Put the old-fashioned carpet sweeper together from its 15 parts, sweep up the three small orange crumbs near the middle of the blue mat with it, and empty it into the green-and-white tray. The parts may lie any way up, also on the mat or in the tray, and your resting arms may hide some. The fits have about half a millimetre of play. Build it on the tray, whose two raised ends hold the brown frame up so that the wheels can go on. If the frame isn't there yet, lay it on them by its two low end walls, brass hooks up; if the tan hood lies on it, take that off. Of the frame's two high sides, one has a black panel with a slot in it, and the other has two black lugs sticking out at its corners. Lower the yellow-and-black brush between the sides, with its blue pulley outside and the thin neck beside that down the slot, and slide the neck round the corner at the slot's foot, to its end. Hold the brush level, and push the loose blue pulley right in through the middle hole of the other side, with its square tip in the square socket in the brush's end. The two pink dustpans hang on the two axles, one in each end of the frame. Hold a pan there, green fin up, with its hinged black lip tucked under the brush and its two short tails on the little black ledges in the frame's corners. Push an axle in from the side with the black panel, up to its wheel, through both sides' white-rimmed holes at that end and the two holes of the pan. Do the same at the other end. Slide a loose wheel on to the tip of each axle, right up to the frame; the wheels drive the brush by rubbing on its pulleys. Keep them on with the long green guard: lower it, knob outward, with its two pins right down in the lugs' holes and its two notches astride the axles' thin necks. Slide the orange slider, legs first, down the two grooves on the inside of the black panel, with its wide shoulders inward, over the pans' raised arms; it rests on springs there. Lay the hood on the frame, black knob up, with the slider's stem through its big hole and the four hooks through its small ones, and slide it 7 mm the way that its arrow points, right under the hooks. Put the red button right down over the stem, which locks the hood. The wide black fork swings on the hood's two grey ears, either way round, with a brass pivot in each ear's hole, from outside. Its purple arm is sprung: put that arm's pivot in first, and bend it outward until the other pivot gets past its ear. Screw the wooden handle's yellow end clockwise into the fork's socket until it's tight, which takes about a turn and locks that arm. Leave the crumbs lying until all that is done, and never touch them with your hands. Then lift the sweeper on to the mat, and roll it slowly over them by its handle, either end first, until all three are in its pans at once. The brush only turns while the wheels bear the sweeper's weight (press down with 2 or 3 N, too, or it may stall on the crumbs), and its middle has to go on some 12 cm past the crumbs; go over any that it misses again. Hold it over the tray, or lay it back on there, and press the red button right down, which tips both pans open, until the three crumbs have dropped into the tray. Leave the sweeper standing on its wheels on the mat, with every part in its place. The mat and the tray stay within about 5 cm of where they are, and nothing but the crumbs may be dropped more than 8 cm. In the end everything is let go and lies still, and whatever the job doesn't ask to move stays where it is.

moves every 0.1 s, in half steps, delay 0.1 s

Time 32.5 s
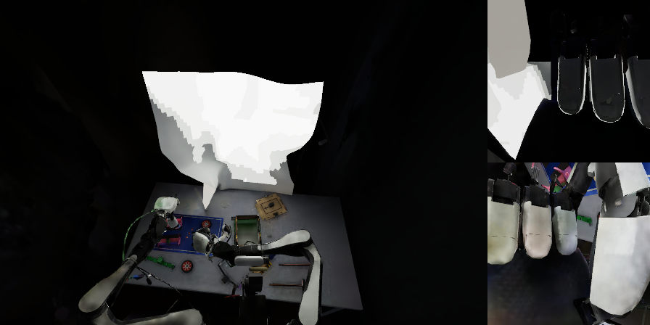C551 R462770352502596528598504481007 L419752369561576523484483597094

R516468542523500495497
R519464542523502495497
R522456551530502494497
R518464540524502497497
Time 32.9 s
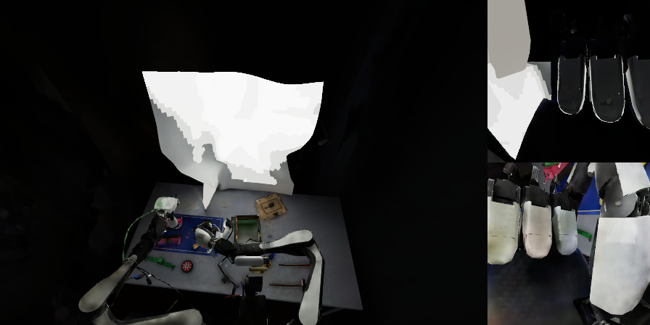C551 R465763361505589546598504483007 L419752369561576523484483597094

R521462541524504497497
R523452544530502494497
R518462532523502495497
R522460534522504494497
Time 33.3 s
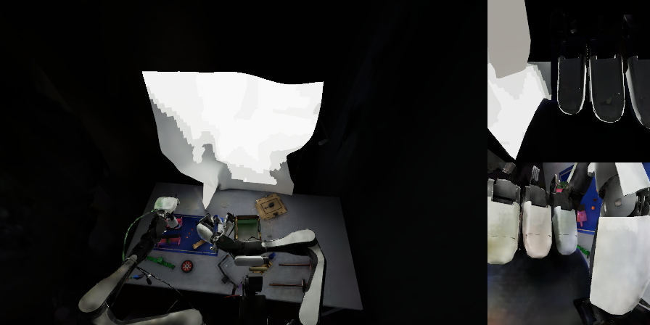C551 R468756367507580559598504483007 L419752369561576523484483597094

R524452541530502492497
R518458532524502494497
R523456531524504494497
R524448532529504493497
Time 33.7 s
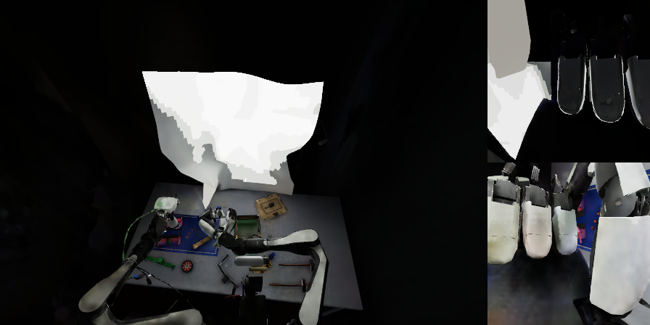C551 R472748373512567573598502482007 L419752369561576523484483597094

R520458525523502495497
R522456524523504495497
R526446528530504492497
R519458521522504494497
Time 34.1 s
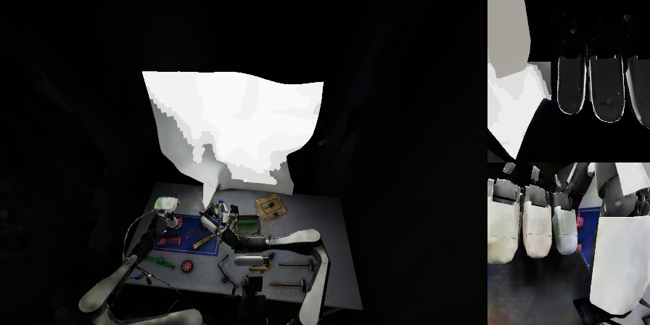C551 R475738378515551584598501482007 L419752369561576523484483597094

R523456520523504493497
R524442521532504490497
R530432521536506489497
R532430520536508489497
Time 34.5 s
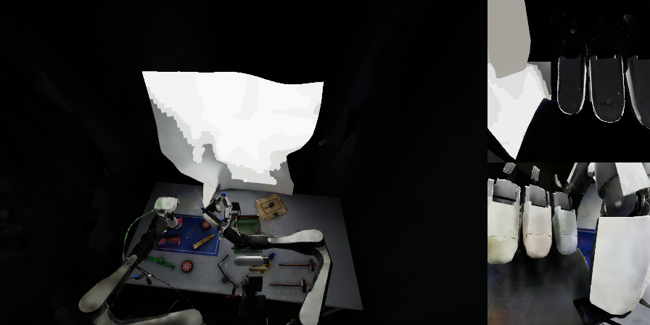C551 R478729381519536591598499480007 L419752369561576523484483597094

R530430516536506489497
R529432511536506489497
R531432507536508489497
R531434504535508487497
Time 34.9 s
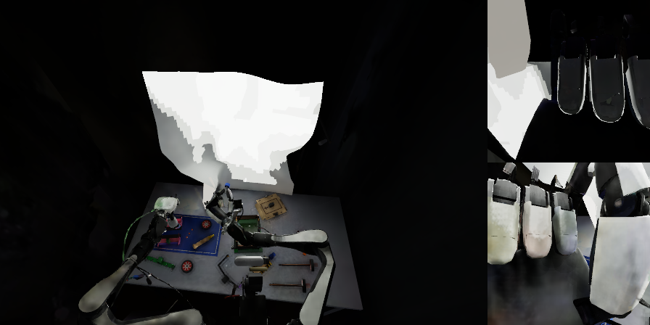C551 R483716384525510596597496476007 L419752369561576523484483597094

R530434500535508487497
R528436499536508489497
R526438493536510489497
R526440490535510487497
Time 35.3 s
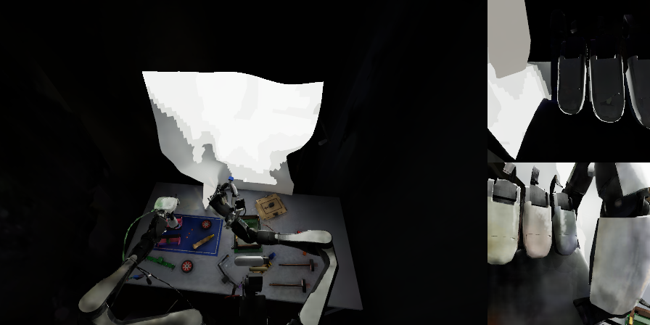C551 R487704383529483594595495470007 L419752369561576523484483597094

R525440486535510487497
R526442484535510487497
R524446481535510487497
R521448478535510487497
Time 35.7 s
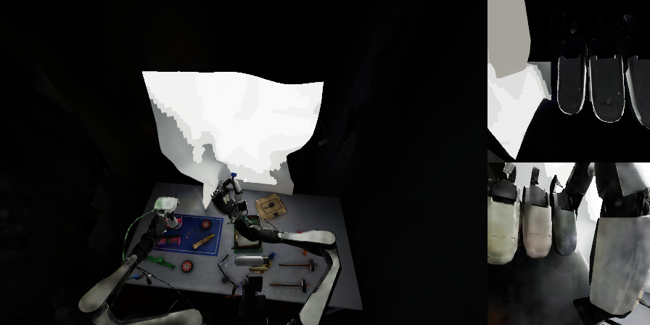C551 R491693380532458585593494463007 L419752369561576523484483597094

R521450476535510487497
R521452476535510487497
R520454474535512487497
R520456471535512487497
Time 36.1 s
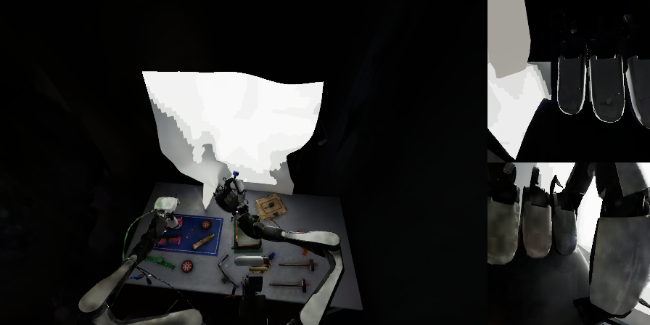C551 R494682374531433567589495454007 L419752369561576523484483597094

R517460468533512489497
R517464468532512487497
R514468465533512486497
R513470467533512486497
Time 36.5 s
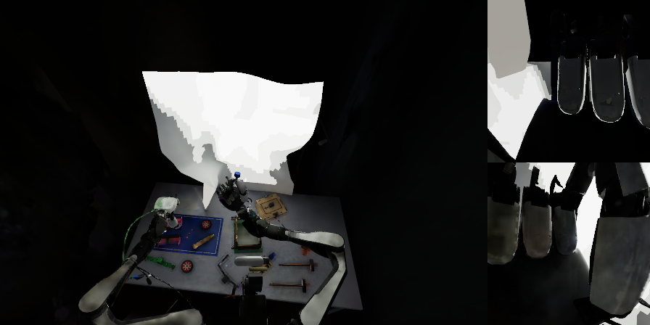C551 R496675368528416547585498447007 L419752369561576523484483597094

R512482481520508492497
R511484482517508495497
R507486478520508492497
R505484476522506494497
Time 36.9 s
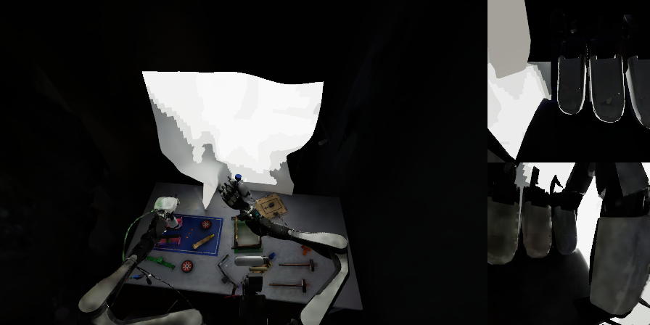C551 R497672363524408532582501442007 L419752369561576523484483597094

R506490486513504496497
R506492489510504496497
R505492487510506496497
R505492485513506496497
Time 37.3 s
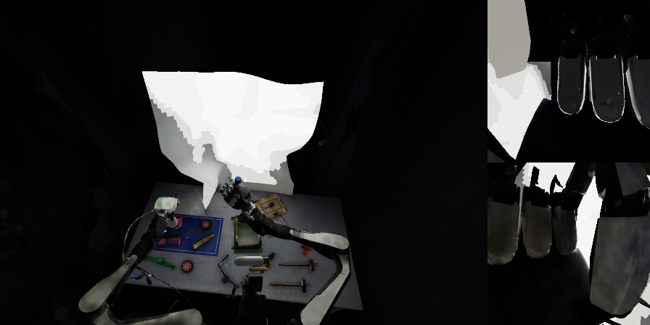C551 R498671361522405523580503440007 L419752369561576523484483597094

R505492485513504496497
R505492485514504495497
R505492490510504496497
R504494496
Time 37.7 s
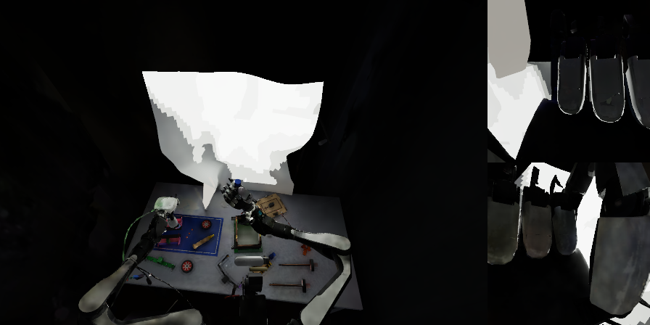C551 R498670358519403516579506439007 L419752369561576523484483597094

R503496497
hold
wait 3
R502496485514506495497
R501494469526510490497
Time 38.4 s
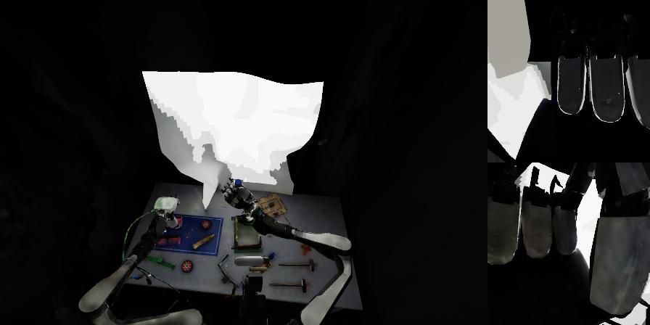C551 R498670357518402512578507438007 L419752369561576523484483597094

R506494465533514489497
R507494466533514489497
R506498468532514487497
R504502469532514487497
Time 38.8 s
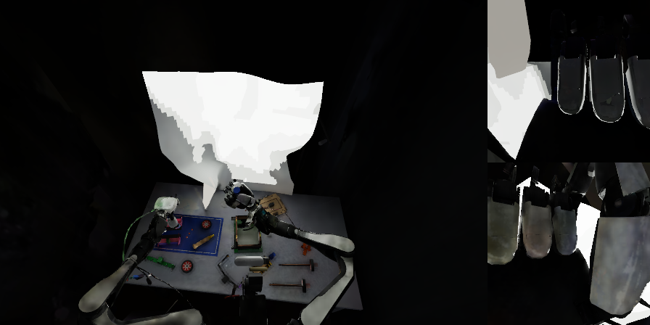C551 R498669349508401486573516433007 L419752369561576523484483597094

R503506470532514487497
R503508470532514487497
R504510472533514489497
R504512475533514489497
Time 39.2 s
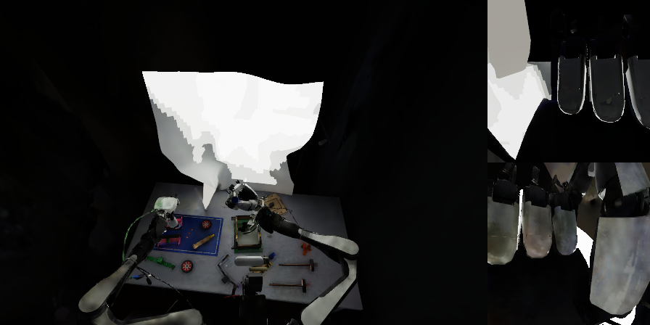C551 R498671343498406466569524431007 L419752369561576523484483597094

R504514478533514489497
R502516479532514487497
R505518482532516487497
R504520483532516487497
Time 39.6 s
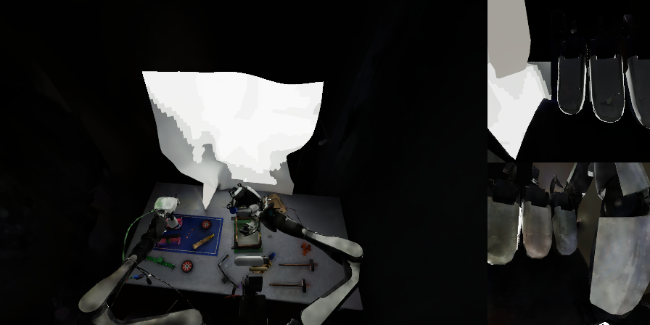C551 R497675337484419443565535432007 L419752369561576523484483597094

R505522485533514489497
R505524485533514489497
R505526487532514490497
R506528492532514490497
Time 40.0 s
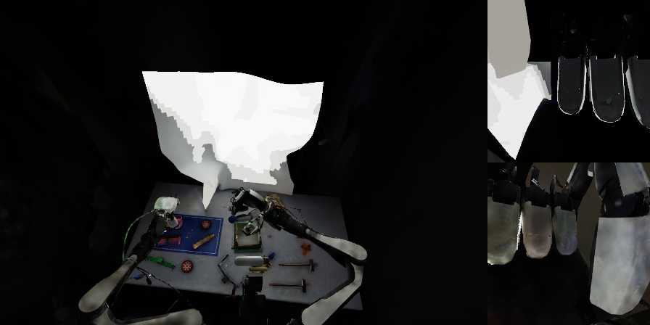C551 R497680333473435429562544435007 L419752369561576523484483597094

R506530492533514489497
R506530495532514487497
R509530498532514487497
R508530500533514489497
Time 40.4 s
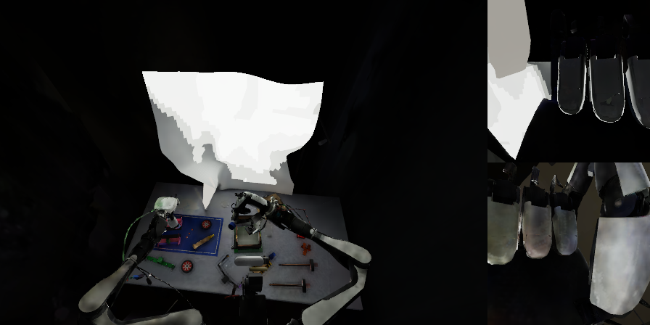C551 R498686331461455419561554441007 L419752369561576523484483597094

R510532502533514489497
R511532503533514489497
R511528506527512491497 L528504507503500492460
R511522506523508493497 L557506515506502483460
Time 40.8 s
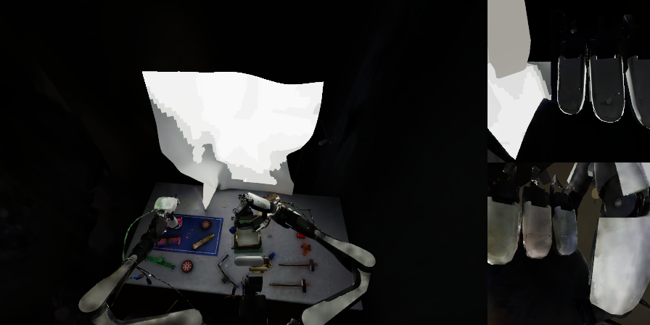C551 R499693331451479416560562449007 L419752370562575524483483597090

R508522506520508492497 L576510518508504479462
R505514506513506496497 L556512511505504487479
R508514506514506495497 L553510508503504489491
R508520506520506492497 L565504512505504482500
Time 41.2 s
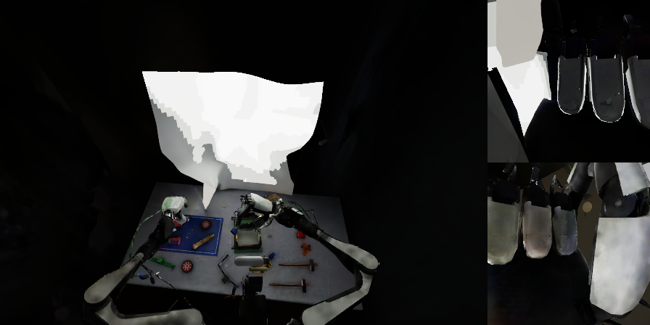C551 R500697332446492416561565455007 L431753373571565526482481596049

R511522509523508493497 L577502514508504476500
R512522510522510494497 L582504510508506476500
R512524510523510493497 L583504505505506476500
R514524509522508491497 L576504504505506479500
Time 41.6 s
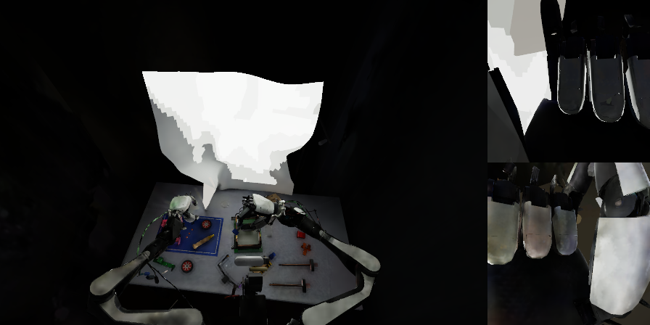C551 R501702334442508419562569462007 L444752375581552528480478596048

R515522511522506491497 L578498502507506475500
R515522513524508491497 L579498498507508475500
R514520512522508494497 L570498496505508479500
R516520515522508491497 L571496492504508478500
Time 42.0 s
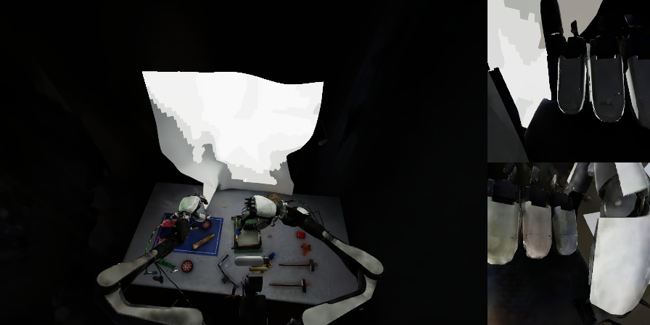C551 R504708336438527426565570471007 L459751376590534527480477595048

R519526515523508490497 L575492491506508473500
R516520515520506492497 L564494490504506478500
R518520516522506491497 L566494486503508476500
R520524519526508490497 L570488485504510472500
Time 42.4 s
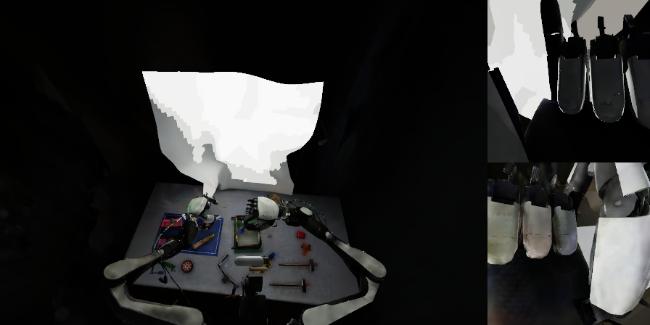C551 R506712338438540433568570478007 L470748375595519525480477595048

R518518516522506494497 L557490486502508479500
R520518517522506494497 L559490482502508479500
R523524520527508489497 L565482476503510470500
R520518517520506490497 L550486481502508479500
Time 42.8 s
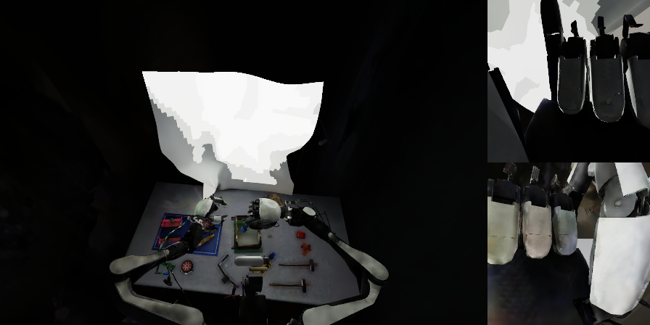C551 R510716341438555444572569488007 L481745372598501520481478596048

R522514518520506492497 L552488477501508477500
R526520522527506489497 L559480473503510470500
R522516515519504491497 L545486478502508479500
R525512518520506492497 L547486474500510479500
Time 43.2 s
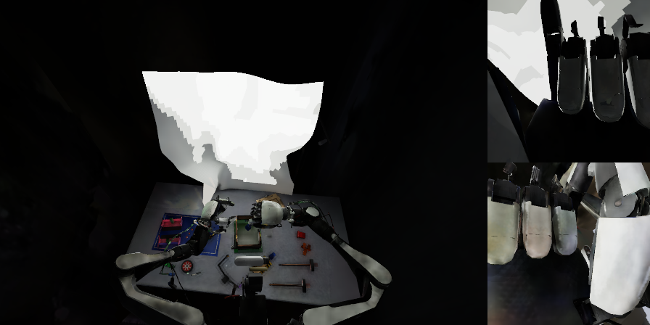C551 R514721345441568457577564497007 L491740368597483514482479596048

R530518524529506490497 L551476467500510470500
R523514517519504491497 L536484478501506480500
R525512515519504491497 L538484471500510479500
R530516521527506489497 L543476467500512470500
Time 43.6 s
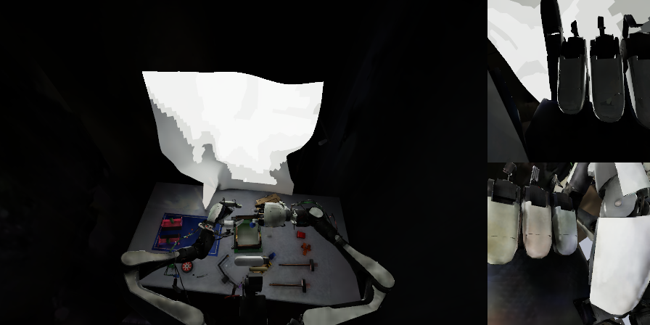C551 R518724348445578470581559504007 L499736364594467509485482597048

R523512517519504491497 L529482476501508480500
R523510514516502491497 L530486473499508482500
R522510515519502491497 L527482473500508479500
R523510514520502492497 L525480474500508479500
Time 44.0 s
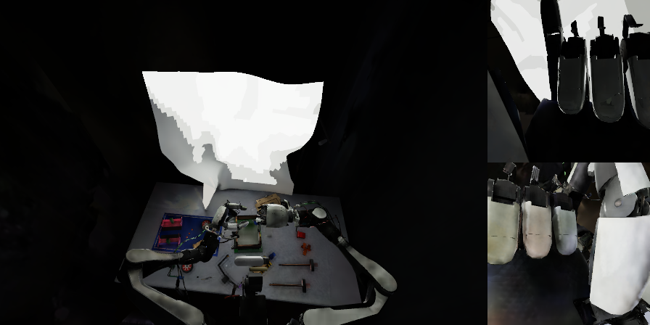C551 R523726352450585483585552511007 L504732359588453503488484598048

R517506509512502495497 L519490480499506487500
R508504503 L515494484499504490500
L511492485499504487500
L511490485498504489500
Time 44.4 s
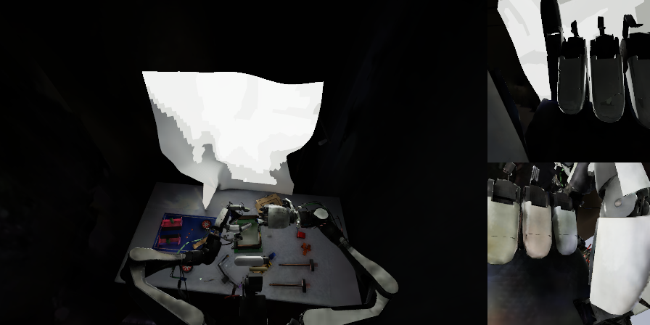C551 R525727353453588490586548514007 L508729356583444500490485598048

L511494485498504491500
L510492488500504492500
L509492489500504492500
L509494489500504492500
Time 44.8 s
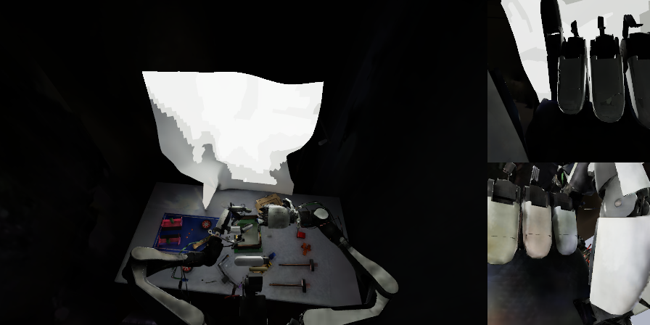C551 R525727353453588490587548514007 L510727353578438498492486599048

L506496492499502493500
L503500494
L502502496
hold
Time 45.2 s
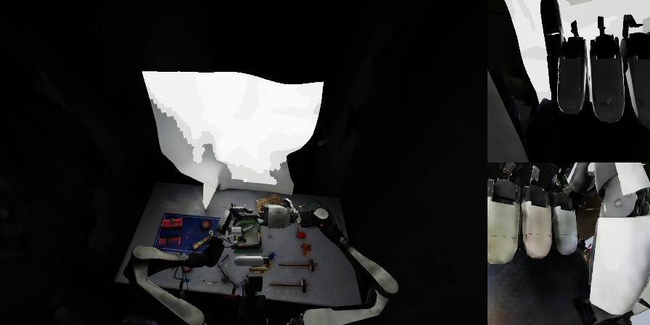C551 R526727353453588490587548514007 L510726352576435497492486599048

hold
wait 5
L517512506500498503493
L531520510500498506493
L535520509498500504495
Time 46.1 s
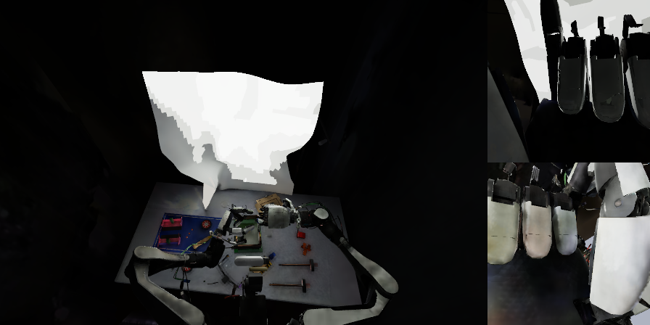C551 R526727353453588490587548514007 L512727352577437498491486599045

L529514506
L525512504499500501500
L522510504
L520506504
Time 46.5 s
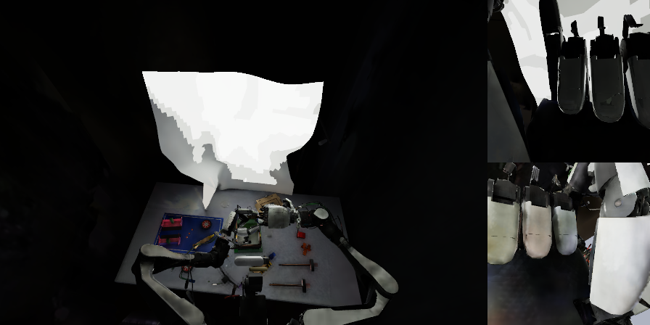C551 R526727353453588490587548514007 L518731353579439499492488599043

L517506504501500501500
L511504503
L510504505500500500495
L511504506500500500495
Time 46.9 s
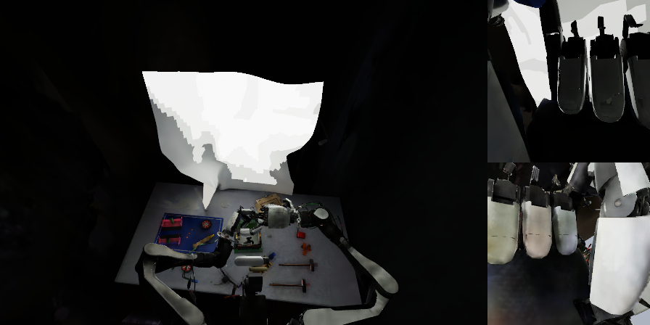C551 R526727353453588490587548514007 L520733353579439499492488599042

L511504506
L508500503501500499462
L504498502501500499463
L500498503501500499477
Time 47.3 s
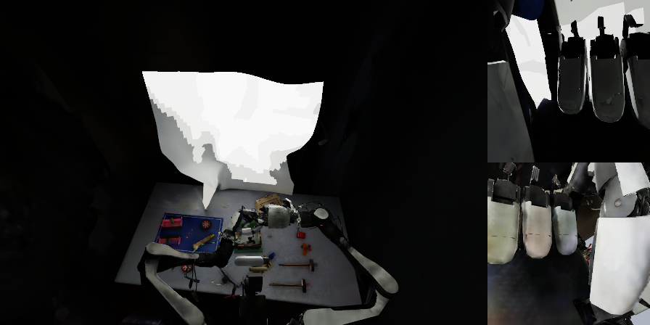C551 R526727353453588490587548514007 L521734354579439499492488599022

L500500503500500500482
L500500503500498500482
L500498503500498500482
hold
hold
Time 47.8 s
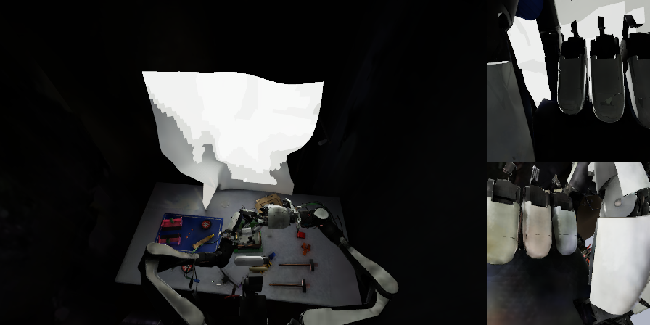C551 R526727353453588490587548514007 L521734354579439499491487599022

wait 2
R499500499500500500519
R499500499500500500519
R500500500500500500512
R500500500500500500509
R500500500500500500506
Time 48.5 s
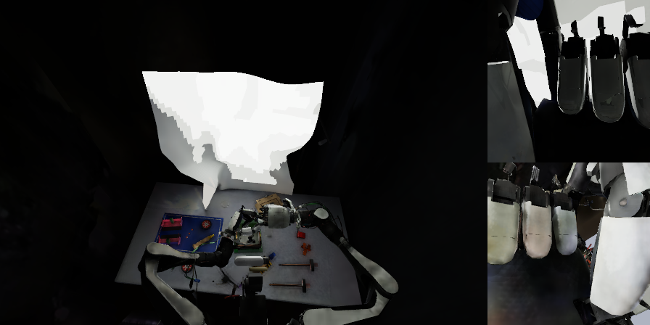C551 R526727353453588490587548514014 L521733354579439499491487599022

R500500500500500500505
R500500500500500500505
R500500500500500500505
R508494479
R512490462
R513488455
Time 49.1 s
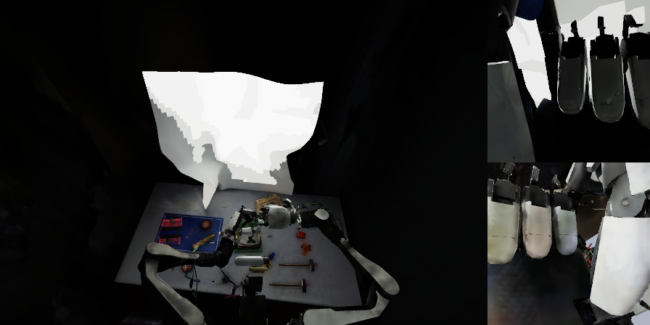C551 R527726351452587490586548513016 L521733354579439499491487599022

R508492473
R507492478
R507494478
R505494476
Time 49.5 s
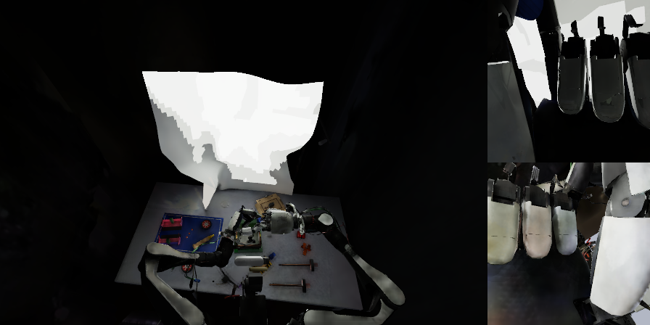C551 R528725346452587490586549513016 L521733354579439499491487599022

R507496480
R505494482
R505494485
R504494483
